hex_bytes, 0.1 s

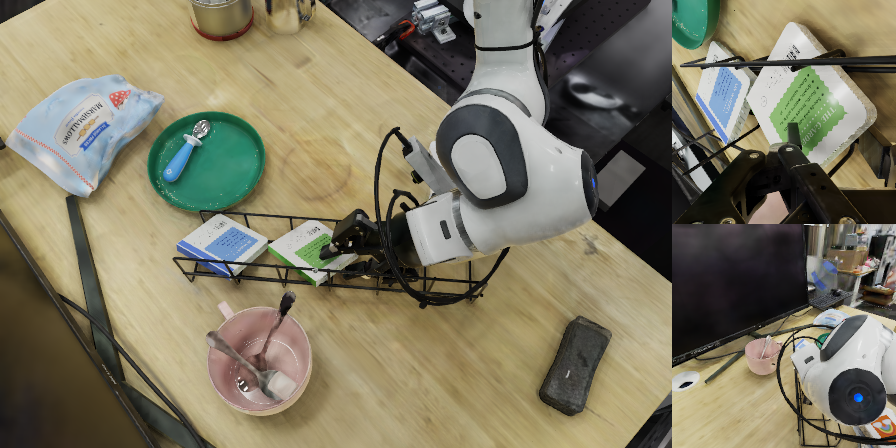R 8 717 305, -73 68 3, 65 71 -28, 47. Camera 757, 0 89 45, 100 0 0

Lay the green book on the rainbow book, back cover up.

8077CB8018357FC845EEB
